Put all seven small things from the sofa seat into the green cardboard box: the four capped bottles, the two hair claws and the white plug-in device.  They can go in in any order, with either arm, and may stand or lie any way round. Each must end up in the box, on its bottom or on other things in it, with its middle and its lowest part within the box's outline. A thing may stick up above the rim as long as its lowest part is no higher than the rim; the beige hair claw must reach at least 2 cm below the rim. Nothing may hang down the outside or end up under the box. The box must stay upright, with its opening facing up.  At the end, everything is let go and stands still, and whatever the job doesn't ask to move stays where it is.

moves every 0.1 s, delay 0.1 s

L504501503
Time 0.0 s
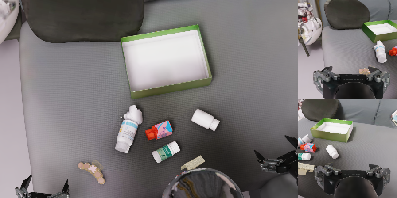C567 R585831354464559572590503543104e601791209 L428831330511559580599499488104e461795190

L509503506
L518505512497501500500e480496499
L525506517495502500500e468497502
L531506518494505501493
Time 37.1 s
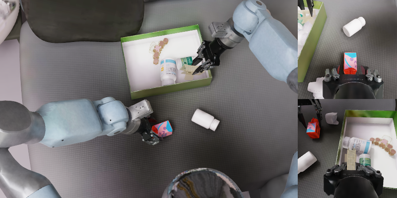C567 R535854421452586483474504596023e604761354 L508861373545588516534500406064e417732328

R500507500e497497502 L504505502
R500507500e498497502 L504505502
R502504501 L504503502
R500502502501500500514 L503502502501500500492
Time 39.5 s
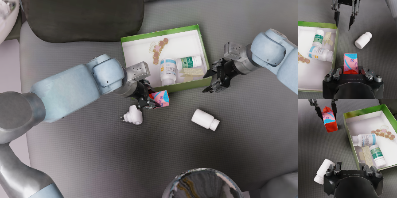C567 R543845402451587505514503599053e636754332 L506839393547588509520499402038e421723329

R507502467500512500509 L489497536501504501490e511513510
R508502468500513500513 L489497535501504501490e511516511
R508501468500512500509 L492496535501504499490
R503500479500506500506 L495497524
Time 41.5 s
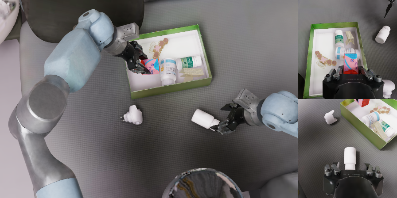C567 R551848377457587524550501586069e651748311 L500841420548588504507501400038e436740339

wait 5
R494509503500499500500 L500513500
R488520505500498500500 L500526500
R492517503 L501521499
R496515503 L501519499
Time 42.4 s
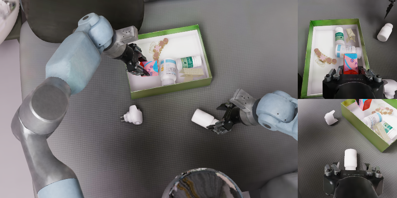C567 R547852378456587523549501587069e649750315 L499848419548587504508500400038e437744340

R495515505 L500518502
R493517503 L501522499e504522500
R497511502e493497512 L501513499e502516499
R497510502e493495512 L503508500
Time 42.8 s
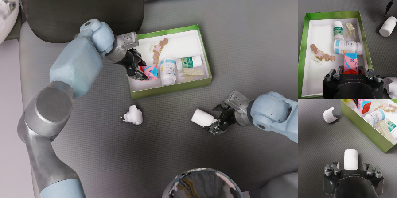C567 R545857380456587523549502587069e647752319 L499854420548588504507500400038e438749340

R498509505 L500508501
R497509503 L501510500
R498508503 L503509500
R498508501 L502507500
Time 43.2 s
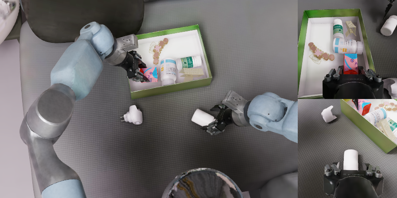C567 R544860381456587523549501587069e645751322 L499857420548587504508500400038e439752340

R498507501 L501507500
R498507501e494495510 L501507500e503511499
R499505501e494493510 L501505500e502510499
R500503503500500499492 L503502500499500499514
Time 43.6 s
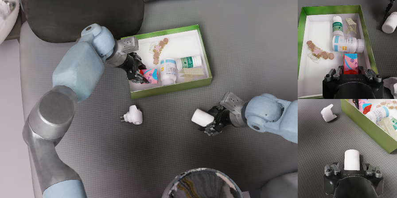C567 R543862381456587523549501587069e644751324 L499860420548588504507501400038e439754340

R499503503500500500492 L500502501500500500511
R499503501500500500484 L502502501500501500508
R501502500500500500484 L503501499
R501502500500500500484 L502501500
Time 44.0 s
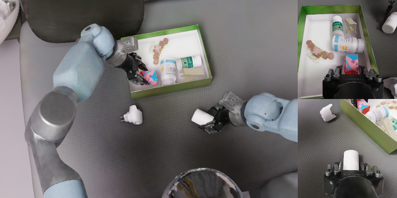C567 R542863382456587523549501587053e643751325 L499860420548588503507500400048e440756340

R501502500500500500484
R501502500500500499484
R501501499499500499484 L502500499
R501501499499500499492 L502500499
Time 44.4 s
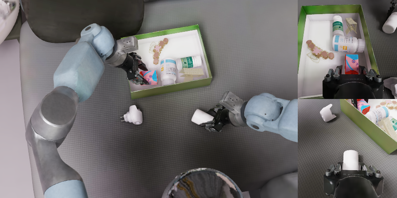C567 R542863382456587523549501587044e643751325 L499860420548588503507500400048e440756340

R501502500500500500492
R501502500500500500492
R501502499
hold
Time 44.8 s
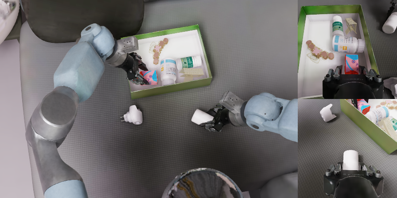C567 R542863382456587523549501587044e643750325 L499860420548588503507500400048e440755340

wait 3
R501488500 L500493500
R500474501 L500486500
R495455511 L498475499
R492447517501499501490 L497467498
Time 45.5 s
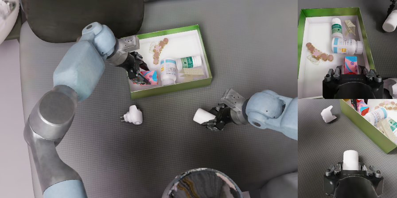C567 R543855382457588521549503587044e644748324 L499856419548588503506500400048e437752339

R490454526502497500490 L497464494501498500500
R490466531503496500490 L496466489501496500500e467481485
R490480534502497499490e485484521 L495476483500496499505e467489483
R492488535502498499490e481483524 L497483482500497498505
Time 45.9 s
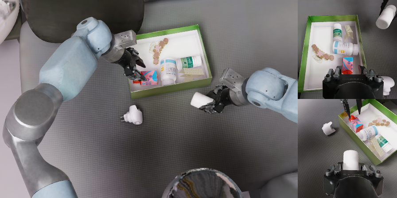C567 R539841392457588521545501589044e642743328 L496844416547588506511501401049e427745335

R492494535502497499490 L496492480500498499508
R493497535501497499490 L495495481500497499506
R492498535501497499490 L494497481500497499508
R492497536502498499490 L493498481500497499506
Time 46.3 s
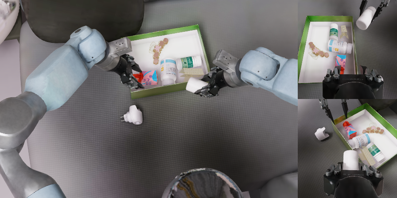C567 R536840404457588519540500592044e634739337 L493842408547588508515501401058e418742329

R493498536502498499490e475486521 L493498481500497500508
R492498535502497499490e472484522 L493498481500497500506
R494497537502498498490 L494497480500497499509
R494498536501498499490 L492499480500496499506
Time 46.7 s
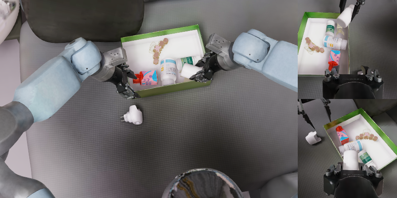C567 R533840417457589518537499593044e624736345 L490842401547588510519501402067e410741323

R493498536501497499490 L492499481500496500508
R494499536502498499490 L493498481499497500506
R493499535502498499490 L494498481500497499509
R493500534501498499490e468498516 L492500481500497500506
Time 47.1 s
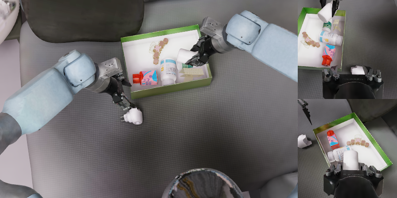C567 R529840430457589517532497595044e613735352 L486842394547588512524501403077e404740317

R493499533501498499490e469498514 L492503481499497500500
R496498530502498498490 L495503485
R497498525 L495504488500498500500
R499500513 L497503493
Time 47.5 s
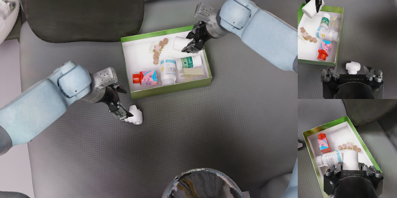C567 R527840440458589516529496596044e603736357 L484843388546588514527501404080e400740312

R499499511 L498505495
R498499511 L497506497
R496499511501499500490 L497507497500498500500e500495500
R498499509 L497506498e501493501
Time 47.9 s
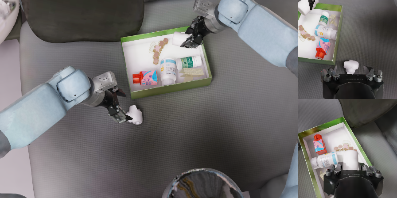C567 R526840444458589517529496596044e599737359 L483845386546588514529501404080e399740311

R498499508 L498503497
R498499507 L499502498
R497499507 L499503499
R498499507e489499503 L498503499
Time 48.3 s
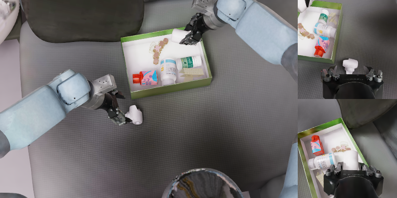C567 R526840446458589517529496596044e597738359 L483846385546588514528501404080e399739311

R498499506500499500490 L498503499
R500499505 L498502500e501495501
R500498504 L498502500e501495502
hold
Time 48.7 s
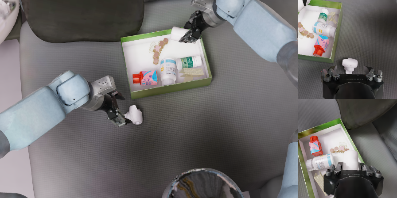C567 R526840448458589516528496596044e594738360 L483847385546588514529501404080e399739312

hold
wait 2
R499512501 L503509502500505500500
R498525502501499500490 L507520503500510500500
R500521500 L504517501499507500500
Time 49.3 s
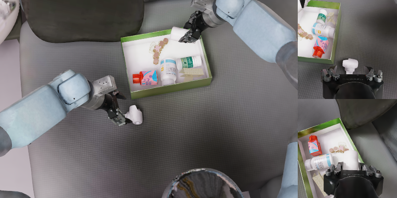C567 R525844448458589517527495596044e593740361 L485850386547587511521501402080e401739314

R501518500 L503516501
R500516504 L505516503
R500520501 L508517501
R500511501 L504510501
